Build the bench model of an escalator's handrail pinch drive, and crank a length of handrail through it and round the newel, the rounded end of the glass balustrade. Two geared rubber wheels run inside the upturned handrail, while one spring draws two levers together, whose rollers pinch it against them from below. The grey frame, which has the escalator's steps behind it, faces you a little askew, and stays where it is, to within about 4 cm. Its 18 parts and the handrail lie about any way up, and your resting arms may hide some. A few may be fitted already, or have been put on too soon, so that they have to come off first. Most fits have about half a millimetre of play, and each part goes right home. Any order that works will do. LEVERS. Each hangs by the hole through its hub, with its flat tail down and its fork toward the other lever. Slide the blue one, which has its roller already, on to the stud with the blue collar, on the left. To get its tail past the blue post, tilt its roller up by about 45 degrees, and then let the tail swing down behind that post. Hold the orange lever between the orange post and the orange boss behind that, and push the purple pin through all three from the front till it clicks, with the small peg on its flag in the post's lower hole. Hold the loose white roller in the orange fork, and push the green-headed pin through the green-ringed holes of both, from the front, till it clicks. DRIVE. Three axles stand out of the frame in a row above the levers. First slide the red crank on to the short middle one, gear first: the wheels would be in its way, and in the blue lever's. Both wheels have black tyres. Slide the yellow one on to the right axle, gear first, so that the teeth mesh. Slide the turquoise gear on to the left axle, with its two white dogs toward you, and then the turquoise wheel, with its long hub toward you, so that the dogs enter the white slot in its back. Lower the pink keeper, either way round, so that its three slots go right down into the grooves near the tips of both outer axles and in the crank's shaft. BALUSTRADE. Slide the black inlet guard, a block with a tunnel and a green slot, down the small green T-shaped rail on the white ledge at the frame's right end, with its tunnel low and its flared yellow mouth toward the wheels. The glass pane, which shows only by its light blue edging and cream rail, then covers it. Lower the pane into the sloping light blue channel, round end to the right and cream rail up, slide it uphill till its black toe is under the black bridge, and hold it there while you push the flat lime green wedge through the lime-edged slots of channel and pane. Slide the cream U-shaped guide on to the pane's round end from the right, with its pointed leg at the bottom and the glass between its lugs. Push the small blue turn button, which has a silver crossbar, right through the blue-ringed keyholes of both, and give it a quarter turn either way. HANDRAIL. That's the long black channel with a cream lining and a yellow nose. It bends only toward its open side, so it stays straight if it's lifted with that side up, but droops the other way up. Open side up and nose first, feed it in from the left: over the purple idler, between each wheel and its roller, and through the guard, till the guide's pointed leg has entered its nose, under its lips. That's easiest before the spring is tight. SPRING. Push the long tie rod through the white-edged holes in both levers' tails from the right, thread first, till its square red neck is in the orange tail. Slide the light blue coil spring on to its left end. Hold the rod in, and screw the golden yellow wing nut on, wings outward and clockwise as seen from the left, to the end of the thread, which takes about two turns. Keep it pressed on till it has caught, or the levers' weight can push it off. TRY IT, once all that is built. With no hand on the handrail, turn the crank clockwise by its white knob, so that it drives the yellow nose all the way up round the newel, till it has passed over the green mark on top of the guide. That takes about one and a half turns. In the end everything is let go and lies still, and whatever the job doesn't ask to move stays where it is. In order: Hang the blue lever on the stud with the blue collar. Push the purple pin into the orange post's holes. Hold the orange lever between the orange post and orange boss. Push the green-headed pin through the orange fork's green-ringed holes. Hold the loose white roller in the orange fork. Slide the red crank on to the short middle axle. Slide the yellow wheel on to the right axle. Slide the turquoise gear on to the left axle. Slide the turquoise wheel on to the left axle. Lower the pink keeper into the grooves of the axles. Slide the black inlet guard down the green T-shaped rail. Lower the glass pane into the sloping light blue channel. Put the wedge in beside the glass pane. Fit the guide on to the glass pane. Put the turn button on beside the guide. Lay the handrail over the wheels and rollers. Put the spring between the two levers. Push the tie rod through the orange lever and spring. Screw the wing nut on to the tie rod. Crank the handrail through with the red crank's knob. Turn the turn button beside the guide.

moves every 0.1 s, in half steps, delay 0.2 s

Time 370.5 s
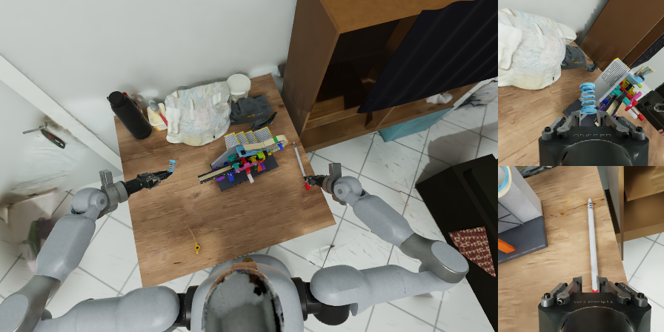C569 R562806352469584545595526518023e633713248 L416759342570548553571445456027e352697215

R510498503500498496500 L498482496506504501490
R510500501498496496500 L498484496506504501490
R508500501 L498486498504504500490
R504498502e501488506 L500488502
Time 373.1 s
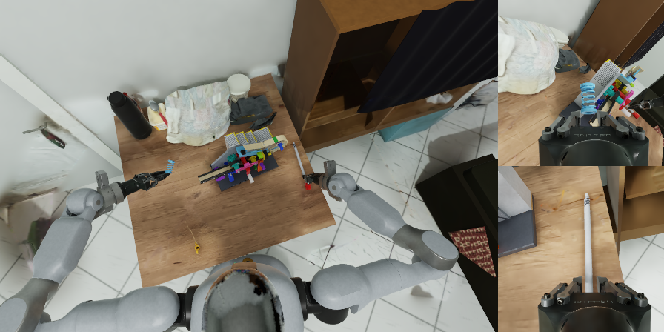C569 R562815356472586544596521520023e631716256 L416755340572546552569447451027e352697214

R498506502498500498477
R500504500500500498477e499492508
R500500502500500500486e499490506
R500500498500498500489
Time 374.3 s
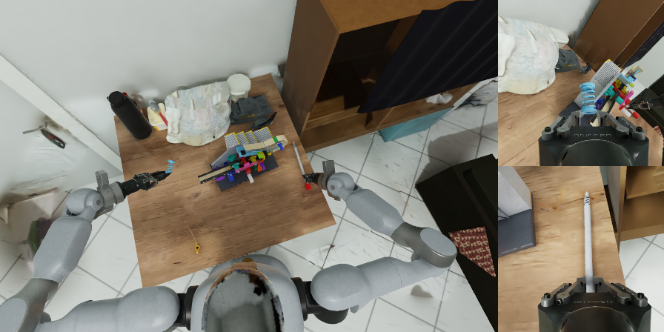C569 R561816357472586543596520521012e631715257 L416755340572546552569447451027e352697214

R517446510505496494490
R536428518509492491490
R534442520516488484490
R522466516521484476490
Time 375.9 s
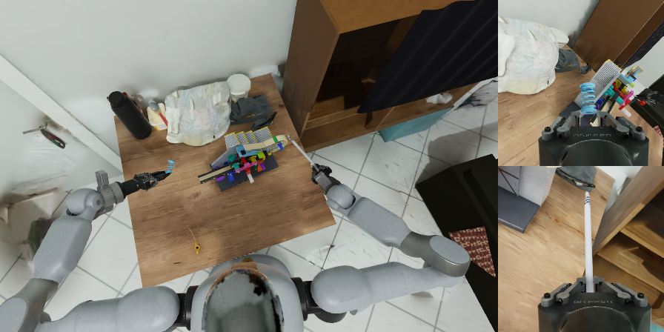C569 R571800365489566574569451554012e633708251 L416755340572546552569447451027e352697214

R494510503520478482490
R496510502520478482490
R494508503520476482490
R493510505520476482490
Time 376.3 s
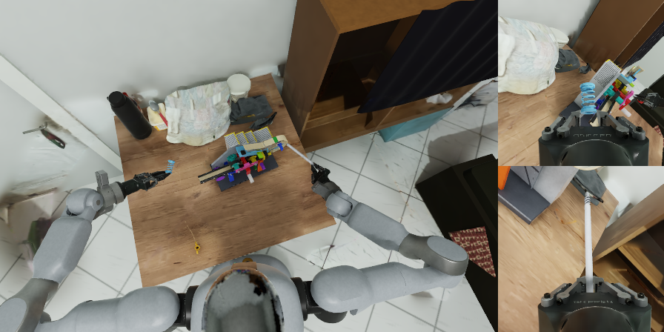C569 R569800366485557581554436555012e633708251 L416755340572546552569447451027e352697214

R493512505522476484490
R493512505522476484490
R493514505520476484490
R491512507520474486490
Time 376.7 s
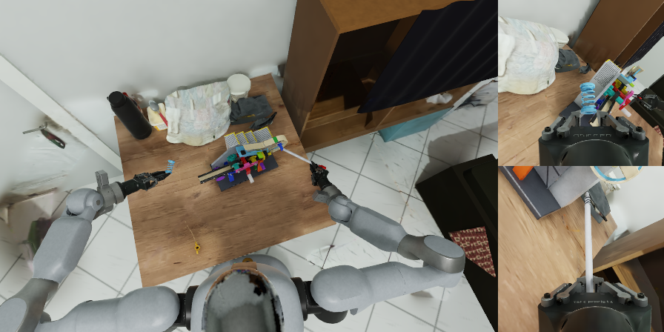C569 R567800368476545586535421551012e633710252 L416755340572546552569447451027e352697214

R489512509519472488490
R491512509519472488490
R491510509519470490490
R491510509519470492490
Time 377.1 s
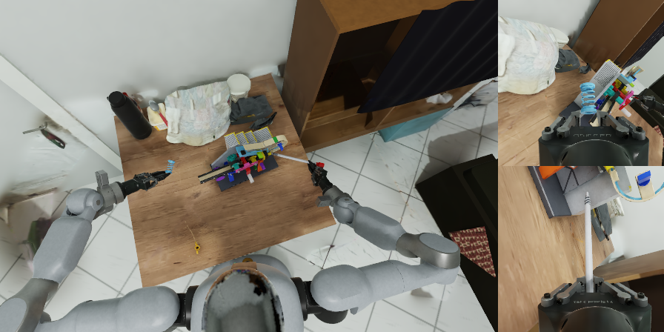C569 R563801370460534585515411542012e632712254 L416755340572546552569447451027e352697214

R493510511517470494490
R491510511517470494490
R493506513517468496490
R490504515514468498490
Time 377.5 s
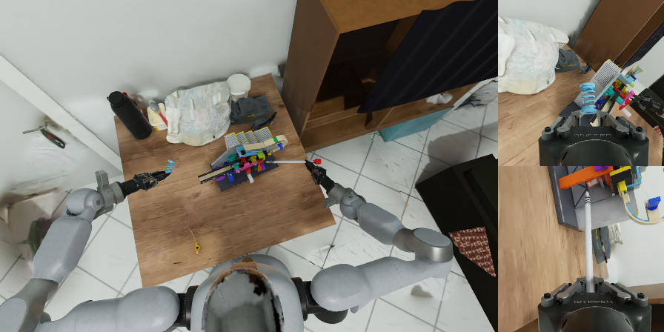C569 R560802370445526579503406533012e630715258 L416755340572546552569447451027e352697214

R494498519514468498490
R492494519514466499490
R498472534512474499490e480520532
R503454549508482499490e485508529
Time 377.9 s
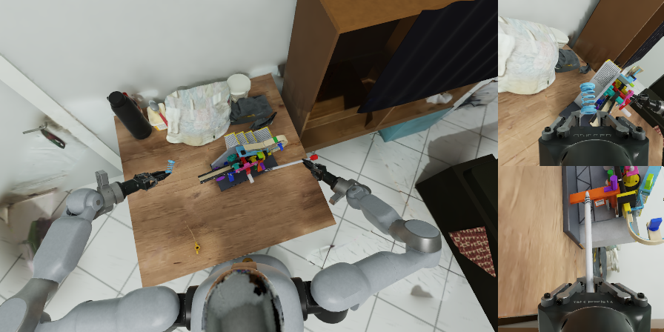C569 R557802372424518563494403522012e627719266 L416755340572546552569447451027e352697214

R496460558506492501490
R486482555
R479498542
R487498525
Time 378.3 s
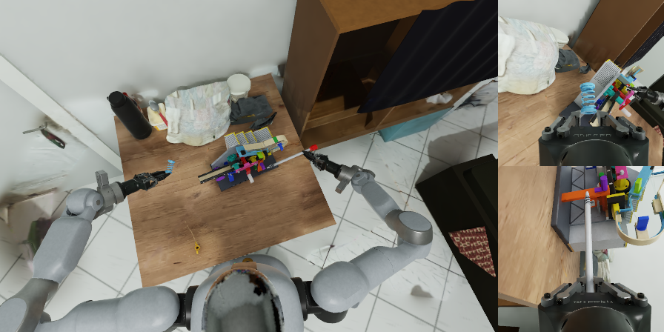C569 R556796380419517557492402518012e624721271 L416755340572546552569447451027e352697214

R492496521
R492498521
R488496523
R490496517
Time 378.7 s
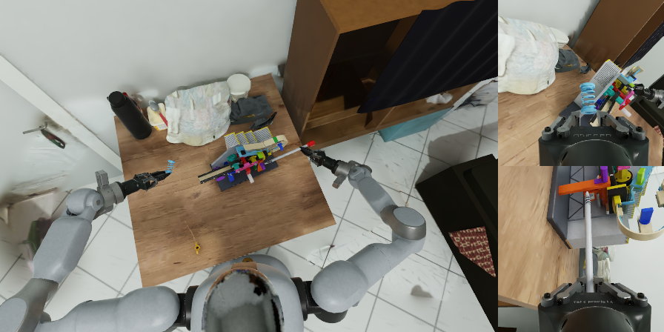C569 R554796385419517557492402518012e621723275 L416755340572546552569447451027e352697214

R492496515
R492496515e490494517
R492496515e490492519
R493500511
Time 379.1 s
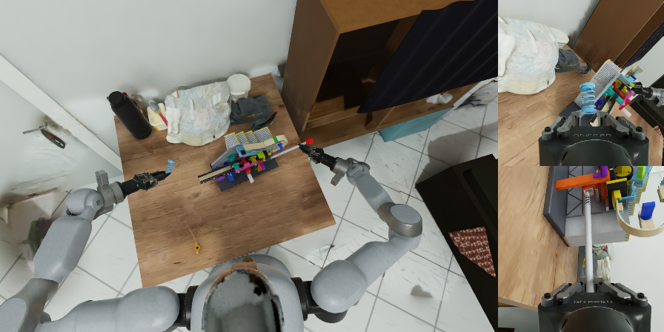C569 R553796388420517557492402518012e619724277 L416755340572546552569447451027e352697214

R495500510
R495498506
R496498504
R496498502
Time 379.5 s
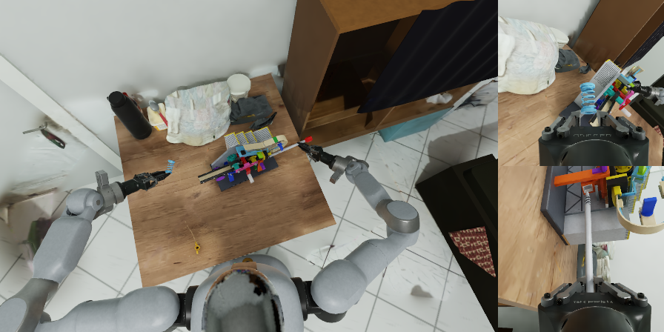C569 R552796390419517557492402518012e618723280 L416755340572546552569447451027e352697214

R496498500
hold
hold
hold
hold
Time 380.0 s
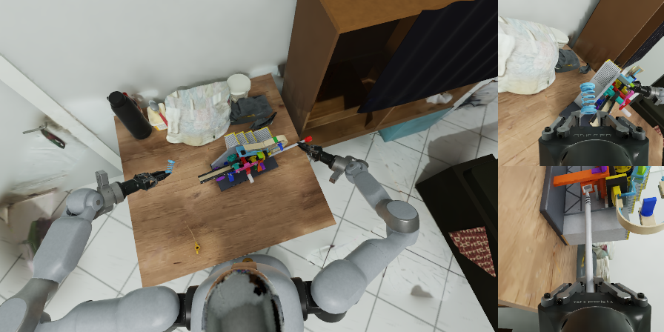C569 R551796390419517557492402517012e618723280 L416755340572546552569447451027e352697214

R496500500
R494500497498502500490
R489500493
R485500490
R485500490
R485500492
R490500495
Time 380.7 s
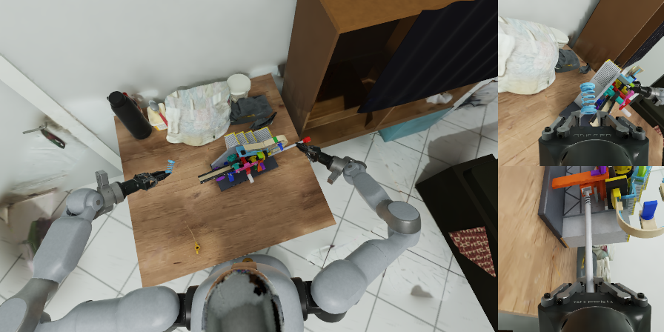C569 R549796389420517557492402518012e618723279 L416755340572546552569447451027e352697214

R490500495
R492500495e499488506
R490500495e499488506
R488500495
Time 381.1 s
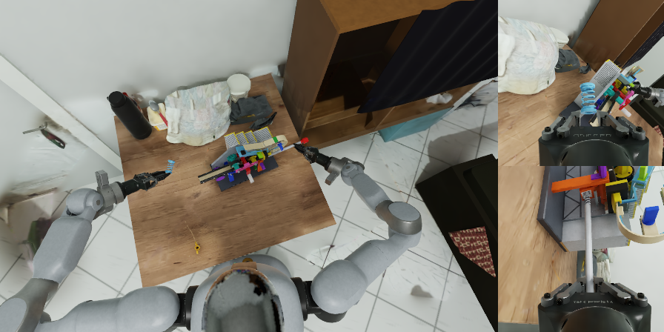C569 R547796388420517558492402518012e619722279 L416755340572546552569447451027e352697214

R487500495
R487502493
R492502495
hold
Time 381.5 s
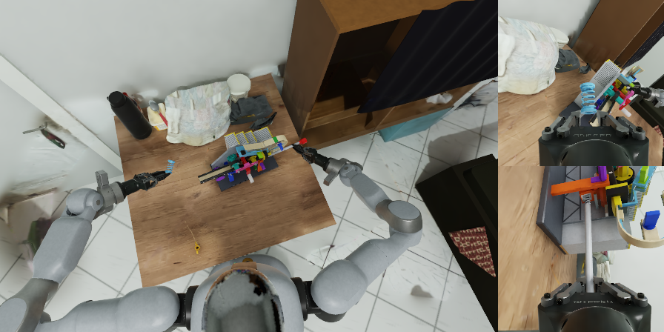C569 R545796387420517558492402518012e619721280 L416755340572546552569447451027e352697214

hold
hold
R487500493
R473500487
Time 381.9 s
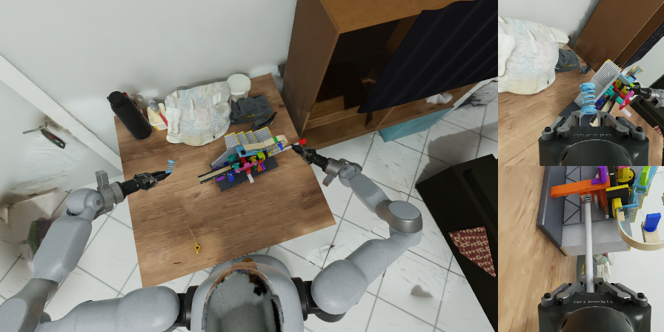C569 R544796387420517557492402518012e619721280 L416755340572546552569447451027e352697214

R463500484
R462500482
R466500482
R464500482
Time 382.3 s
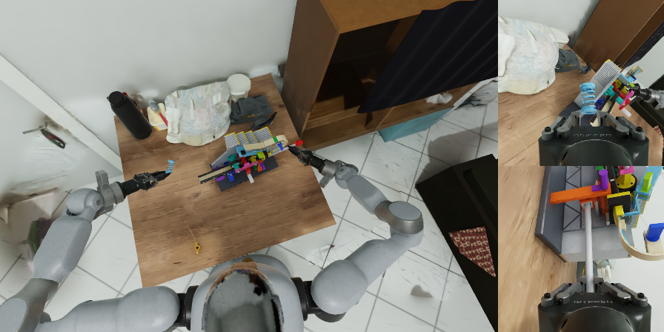C569 R539796385420517558492402518012e619721279 L416755340572546552569447451027e352697214

R464500482
R464500482
R466500482
R466500482
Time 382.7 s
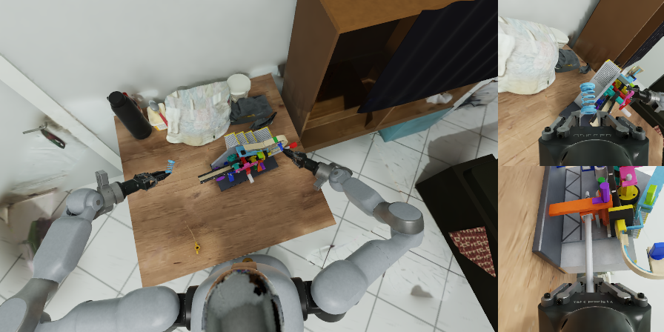C569 R531796382420517558492402518012e619721279 L416755340572546552569447451027e352697214

R464500482
R464500482
R462500482
R462502482
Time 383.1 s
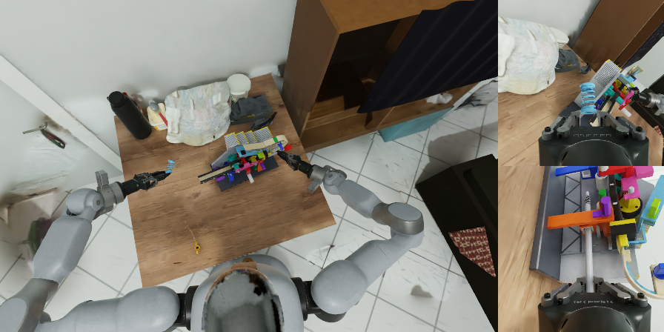C569 R526796379420517558492402518012e619721279 L416755340572546552569447451027e352697214

R460500482
R462500482
R475500487
R485500492
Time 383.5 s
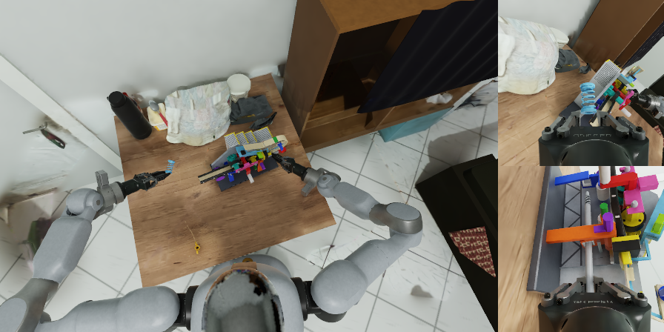C569 R519796376420517558492402518012e619722279 L416755340572546552569447451027e352697214

R492500497
R488500495e501510494
R488502495e501510494
R490500495
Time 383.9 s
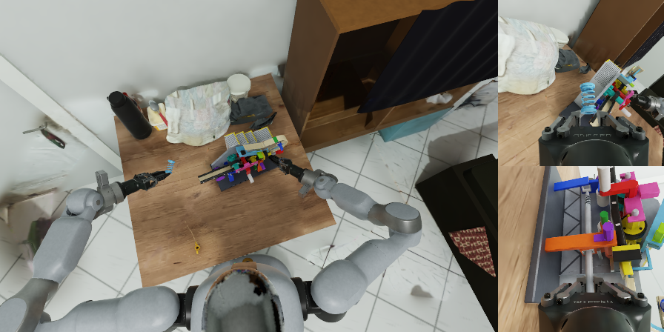C569 R516796375420517557492402518012e619722279 L416755340572546552569447451027e352697214

R492500497
R490498497
R488500495
R488500495
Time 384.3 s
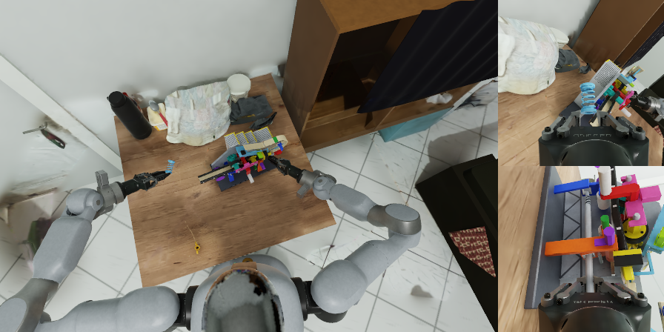C569 R515796374420517558492402518012e619723279 L416755340572546552569447451027e352697214

R488500495
R488500497
R488500495
R488500495
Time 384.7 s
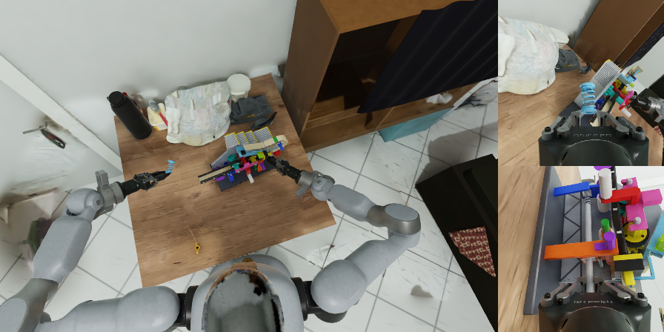C569 R513796373420517558492402518012e619724279 L416755340572546552569447451027e352697214

R488500495
R488500495
R488500495
R492500497
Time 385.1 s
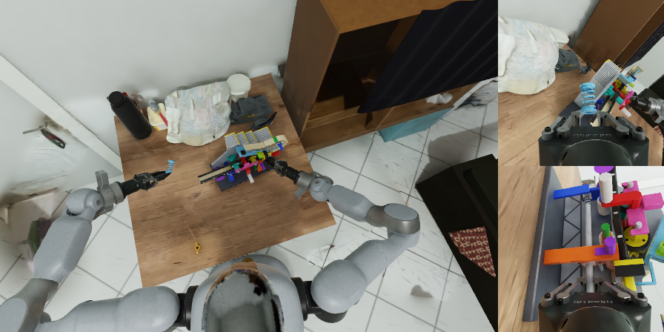C569 R511796372420517558492402518012e618724279 L416755340572546552569447451027e352697214

R496500500
hold
hold
hold
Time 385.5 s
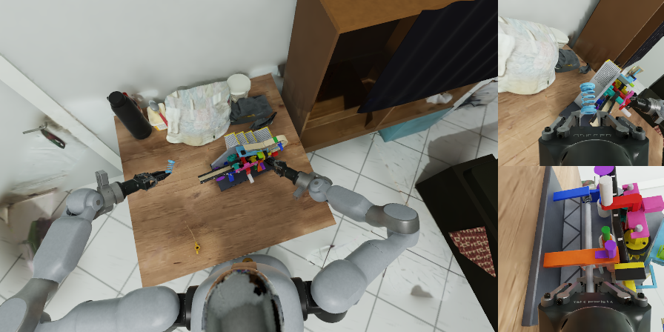C569 R510796372420517557492402518012e618724279 L416755340572546552569447451027e352697214

hold
hold
R500500500500500500515
R500500500500500500515
R500500500500500500513
R500500500500500500505
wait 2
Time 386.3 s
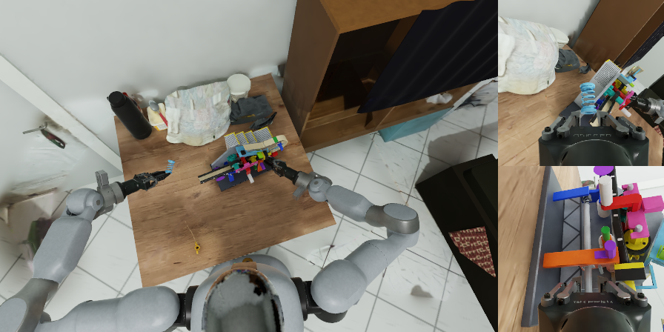C569 R510796372420517557492402518025e618724279 L416755340572546552569447451027e352697214

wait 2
R509498493
R520496486
R541492470
R555490460
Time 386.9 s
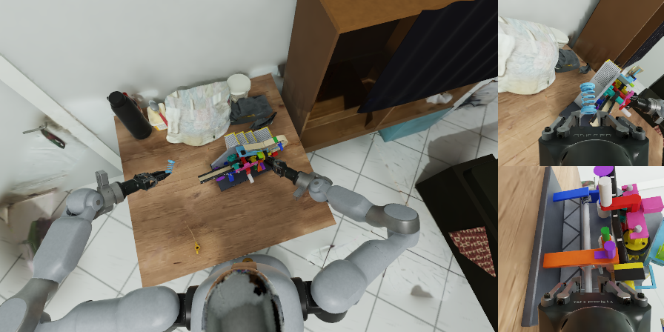C569 R511795371420517557492402518026e619724278 L416755340572546552569447451027e352697214

R548494465
R552498481506500503514
R559498494512500505514
R568510501510502503510
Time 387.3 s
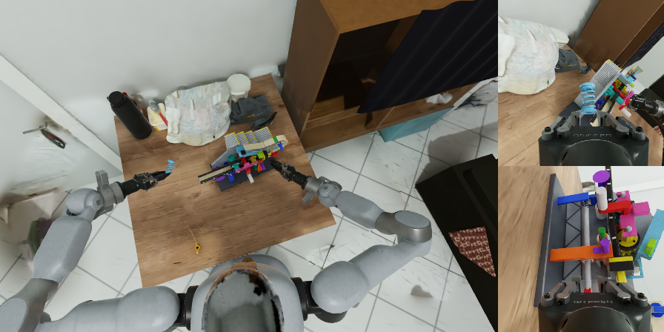C569 R520793365420516557493402517028e624720272 L416755340572546552569447451027e352697214

R554510502508502503500
R533508514508500503500
R518510522508500503500
R509508525508500503500
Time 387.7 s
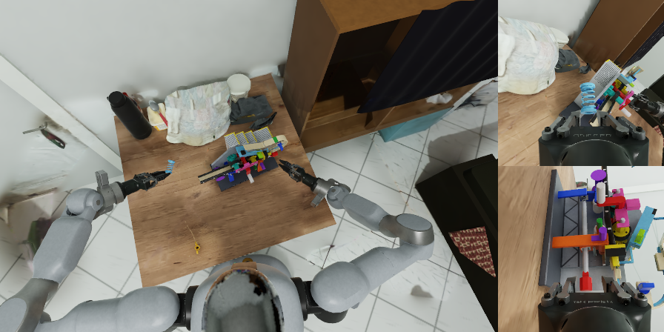C569 R530794365419509558496401510039e624721270 L416755340572546552569447451027e352697214

R508506521506500503500
R508504519506500501500e491520505
R504504515506500501500e492518503
R505502513
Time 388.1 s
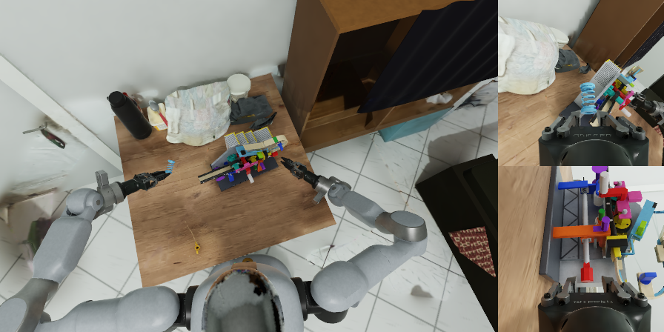C569 R532795369419505558498400505039e622724273 L416755340572546552569447451027e352697214

R505502513504500502500
R505500513
R503504510504500502500
R504502504
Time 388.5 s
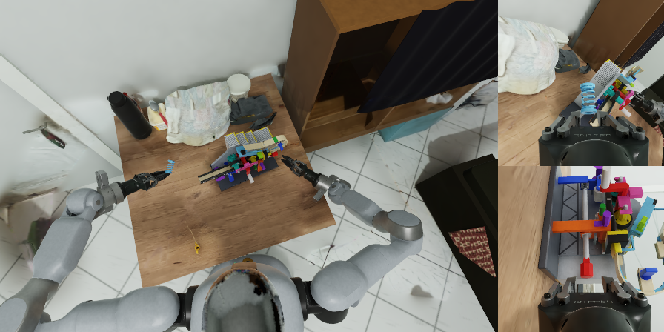C569 R533795372419502558500400503039e621726274 L416755340572546552569447451027e352697214

hold
hold
hold
hold
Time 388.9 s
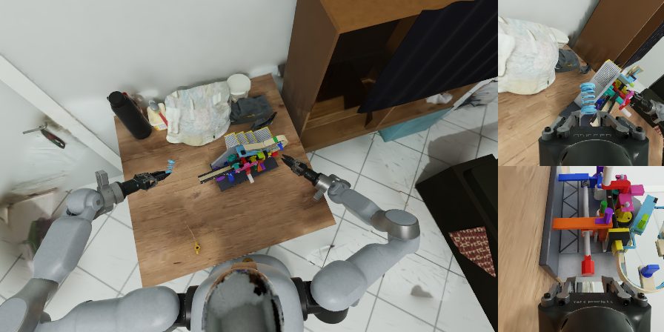C569 R533796373419500558501400501039e619728275 L416755340572546552569447451027e352697214

R485500510504500500500
R474502519508500501500
R468502521510498503500
R482502514
R489502513
R489500511
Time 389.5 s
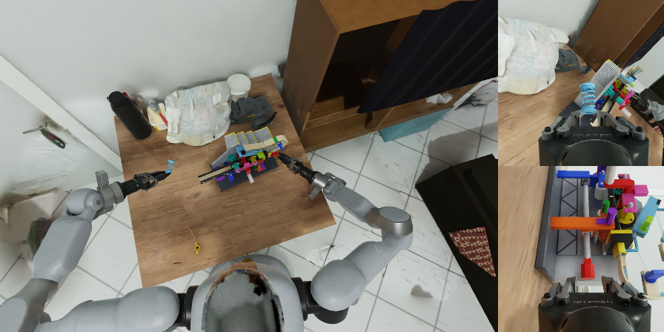C569 R528796376418496558502400497039e616731278 L416755340572546552569447451027e352697214

R487498511
R489498511
R491498513
R493498509
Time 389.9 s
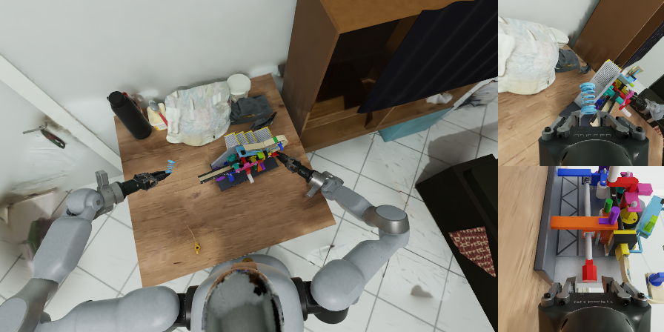C569 R526796377418496558502400496039e615732279 L416755340572546552569447451027e352697214

R493496507
R493498509
R491498509
R495498506500502500460
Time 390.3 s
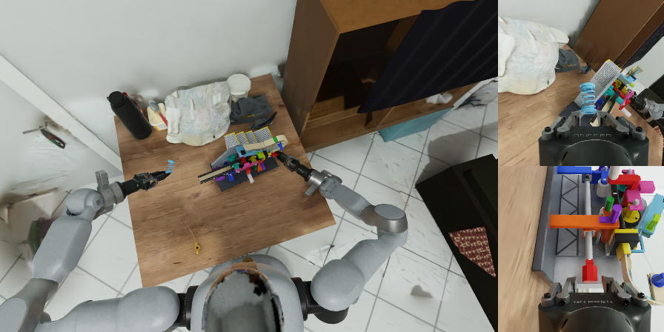C569 R525796379418496558502400496039e614732280 L416755340572546552569447451027e352697214

R500498502500502500460
R500498500500500500472
R502500500500500500476
R502500502500500500476
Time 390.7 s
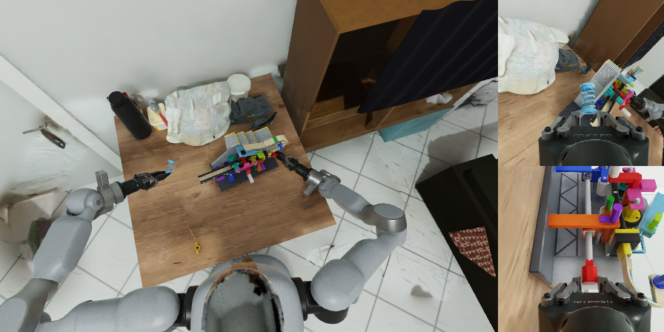C569 R524796379419496558502400496024e613733281 L416755340572546552569447451027e352697214

R500498502500500500476
R500498500
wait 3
R487500495
R471500487
R462498482
R460500480
R460500482
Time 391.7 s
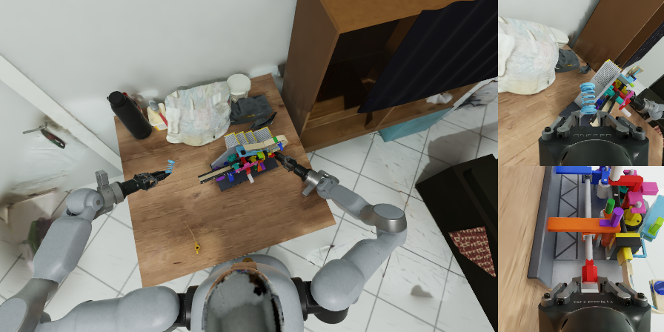C569 R521796378419497558501400496024e613733281 L416755340572546552569447451027e352697214

R462500482498500500490
R473500487
R483498490
R490502495
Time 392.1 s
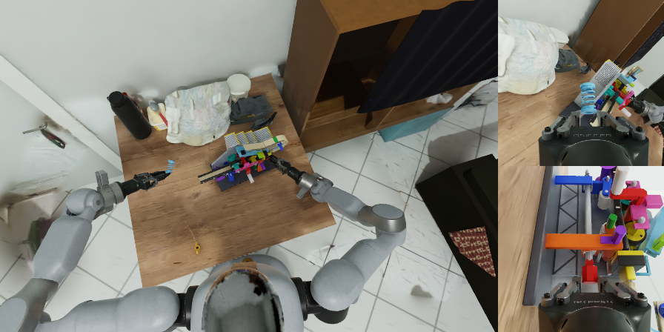C569 R514796375419497558501400496024e613733281 L416755340572546552569447451027e352697214

R490502495
R490502495
R488500495
R488502495
